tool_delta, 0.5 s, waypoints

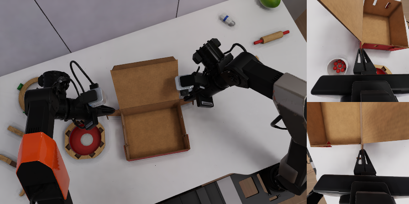R 105 778 216, -49 86 -14, -11 9 99, 3. L -129 775 176, 74 66 10, 23 -11 -97, 2. Camera 843, 0 97 26, 100 0 0

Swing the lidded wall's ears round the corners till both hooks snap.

R502489501477501530497 L503512501531501480498
